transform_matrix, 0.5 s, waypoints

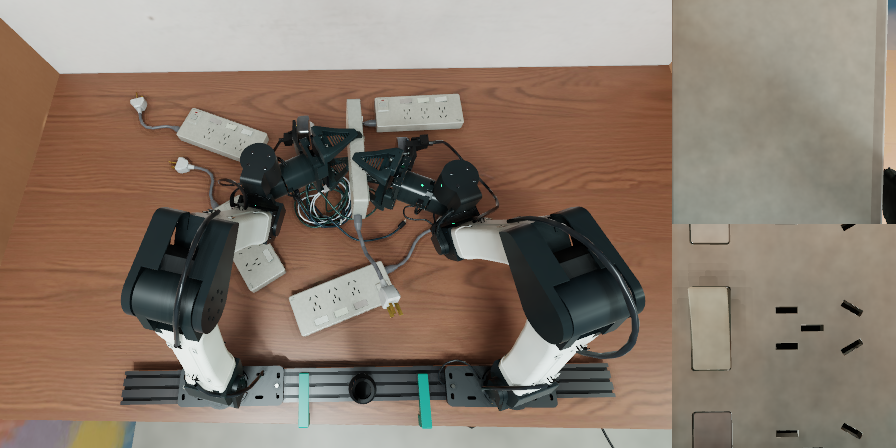R 383 4 182, 41 91 -2, -2 -1 -100, 87. L 428 20 183, 44 -90 -2, 4 0 100, 92. Camera 75 31 788, 32 3 -95, 0 -100 -3
right matrix: 0.912 -0.019 0.410 0.383 -0.410 -0.011 0.912 0.004 -0.013 -1.000 -0.018 0.182; gripper: 0.087
left matrix: 0.896 0.035 0.442 0.428 0.442 -0.003 -0.897 0.020 -0.030 0.999 -0.018 0.183; gripper: 0.092

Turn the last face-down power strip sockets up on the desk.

right matrix: 0.896 -0.025 0.442 0.414 -0.442 -0.107 0.890 -0.064 0.025 -0.994 -0.107 0.178; gripper: 0.074
left matrix: 0.871 0.048 0.490 0.455 0.491 -0.136 -0.860 0.077 0.026 0.990 -0.142 0.182
